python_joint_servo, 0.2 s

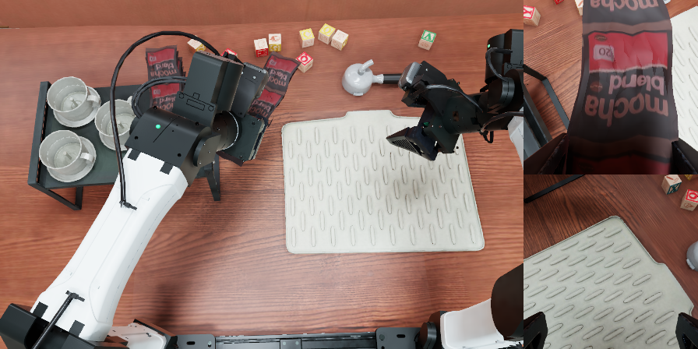R joints -7 96 87 -66 -38 -63, 363 -198 227, 30 57 -76, 87 -49 -2, 78. L joints -25 88 86 -54 2 2, 355 76 261, 49 -29 -82, -48 -88 2, 56. Camera 25 36 895, 35 2 -94, -3 -100 -3
right.servo_j([-0.118, 1.667, 1.513, -1.143, -0.657, -1.104])
right.gripper.move(0.078)
left.servo_j([-0.438, 1.536, 1.503, -0.934, 0.041, 0.044])
left.gripper.move(0.056)

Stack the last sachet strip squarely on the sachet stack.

right.servo_j([-0.125, 1.649, 1.496, -1.145, -0.639, -1.100])
left.servo_j([-0.424, 1.511, 1.588, -0.992, -0.146, -0.149])
left.gripper.move(0.016)
